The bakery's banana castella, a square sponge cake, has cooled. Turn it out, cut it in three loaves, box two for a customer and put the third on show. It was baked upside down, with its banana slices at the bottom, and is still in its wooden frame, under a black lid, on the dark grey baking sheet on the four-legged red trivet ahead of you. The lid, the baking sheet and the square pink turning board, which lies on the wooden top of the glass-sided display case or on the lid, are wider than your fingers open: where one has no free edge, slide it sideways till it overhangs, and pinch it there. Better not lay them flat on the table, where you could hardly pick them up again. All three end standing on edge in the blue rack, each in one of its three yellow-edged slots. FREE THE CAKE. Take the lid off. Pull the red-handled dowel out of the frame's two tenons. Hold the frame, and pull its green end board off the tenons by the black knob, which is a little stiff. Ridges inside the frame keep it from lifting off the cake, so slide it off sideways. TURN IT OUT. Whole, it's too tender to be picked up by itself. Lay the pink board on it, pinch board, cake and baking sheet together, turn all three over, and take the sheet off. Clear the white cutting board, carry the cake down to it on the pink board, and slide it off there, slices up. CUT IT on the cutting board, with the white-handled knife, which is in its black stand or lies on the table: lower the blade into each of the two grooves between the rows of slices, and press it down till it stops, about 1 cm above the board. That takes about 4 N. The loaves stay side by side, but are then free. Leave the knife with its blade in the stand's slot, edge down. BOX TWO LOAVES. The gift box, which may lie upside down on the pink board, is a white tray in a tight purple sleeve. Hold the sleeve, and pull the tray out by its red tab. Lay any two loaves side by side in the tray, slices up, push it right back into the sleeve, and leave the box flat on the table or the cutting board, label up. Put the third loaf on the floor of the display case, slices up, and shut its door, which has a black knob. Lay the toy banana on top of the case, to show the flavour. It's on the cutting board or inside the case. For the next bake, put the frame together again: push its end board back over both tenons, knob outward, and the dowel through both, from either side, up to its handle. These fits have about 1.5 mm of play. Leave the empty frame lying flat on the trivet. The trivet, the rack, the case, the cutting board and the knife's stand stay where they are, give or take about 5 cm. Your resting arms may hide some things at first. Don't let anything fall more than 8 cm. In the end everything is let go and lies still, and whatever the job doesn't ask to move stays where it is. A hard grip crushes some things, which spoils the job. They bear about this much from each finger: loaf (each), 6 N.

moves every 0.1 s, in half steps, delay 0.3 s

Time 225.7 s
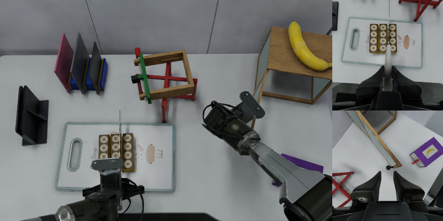C565 R552717336541587528555501417029 L466726298496590543600502505018

L500506500
L501512498500496500490
L503514499
L503514499501494498490
L502510501
L502504501
L502508501
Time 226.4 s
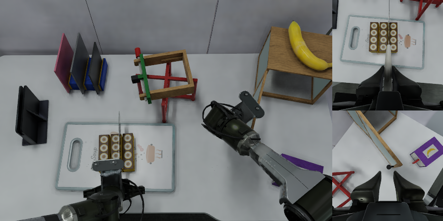C565 R552717336541587529555501417029 L466728298495590543600502507018

L500512500
L500514500
L500514500
L502516501
L502510501
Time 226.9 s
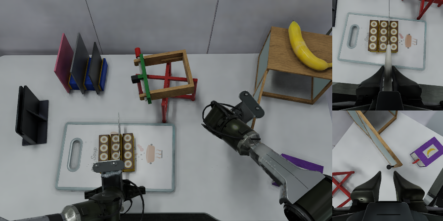C565 R552717336541587529555501417029 L466730298495590543600501508018

L496506500
L489504500
L495502502
L503500503
L511498505
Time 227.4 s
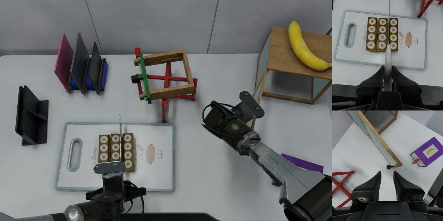C565 R552717336541587529555501417029 L466733298496590543600501508018

L515498506
L511500505
L503504503
L498508504
L497514503
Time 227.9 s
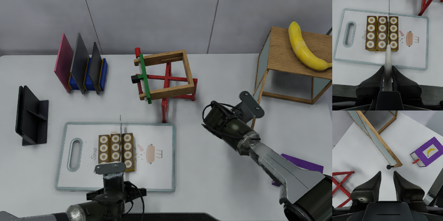C565 R552717336541587529555501417029 L466734298495590543600502508018

L497514503
L497516503
L497518501
L496520498
L496520498
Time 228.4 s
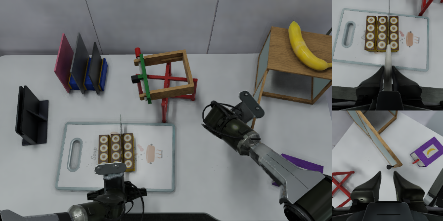C565 R552717336541587529555501417029 L466735298496590544600501508018

L496524498
L494526498
L494526498
L495524496
L493520495
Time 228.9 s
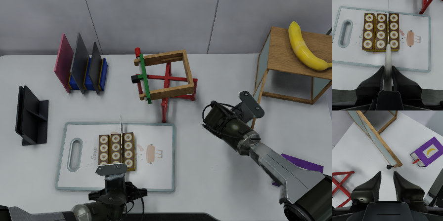C565 R552717336541587529555501417029 L467738299496589545600501507018

L492516494
L492512494
L492510494
L497508497
L503506497
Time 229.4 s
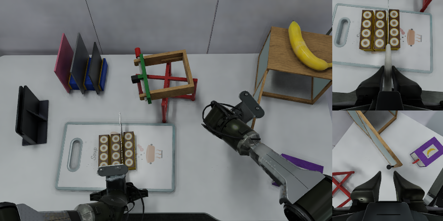C565 R552717336541587529555501417029 L467740299497589545600500507018

L508504497
L513502499
L518502499
L522502499
L518500499
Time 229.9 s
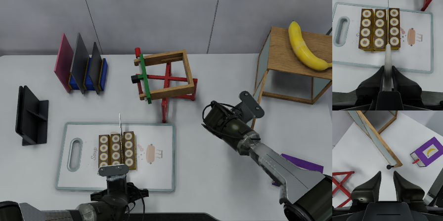C565 R552717336541587529555501417029 L468741299496589545600501508018

L520498498
L520498498
L520498498
L513490499
L509484499
